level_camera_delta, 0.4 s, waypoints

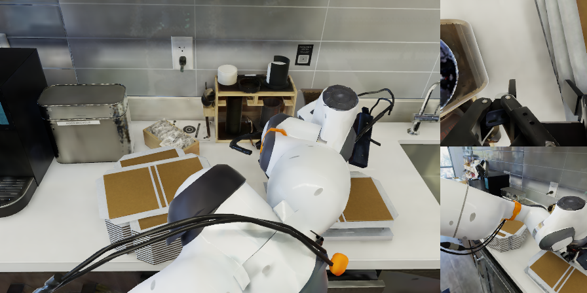R 295 673 803, 15 87 47, -25 50 -83, 56. Camera 777, 1 62 79, 100 -2 0

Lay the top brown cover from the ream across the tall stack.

R498500472501500500499
